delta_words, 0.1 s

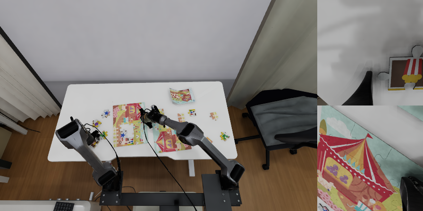R -133 1127 536, -36 88 31, 47 46 -75, 0. L -448 1131 365, 1 100 -1, 52 1 85, 74. Camera 1144, -2 87 50, 100 2 0

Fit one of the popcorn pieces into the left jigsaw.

R right 1 down 11 near 3 tipnear 1 L left 1 down 2 away 1 tipaway 0 close 4
